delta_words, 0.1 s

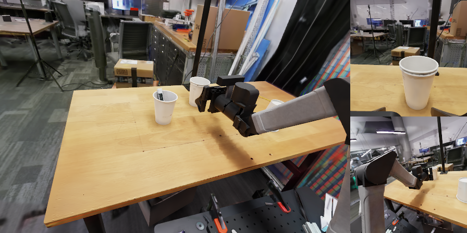R 160 323 611, -41 4 91, 91 0 41, 74. Camera 393, 6 56 83, 99 -11 0

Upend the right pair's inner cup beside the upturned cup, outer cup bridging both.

R right 14 down 28 away 9 tipaway 4 cw 2 tipleft 2 close 1
